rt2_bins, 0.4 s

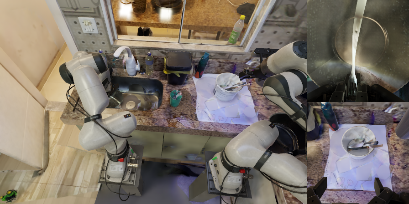R 344 -365 565, 45 1 -89, 1 -100 0, 89. L 555 564 48, 7 14 -99, -90 43 -1, 16. Camera -316 74 1241, 57 6 -82, 9 -100 -1

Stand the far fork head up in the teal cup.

0 128 128 128 128 128 128 0 128 128 133 128 128 128 255
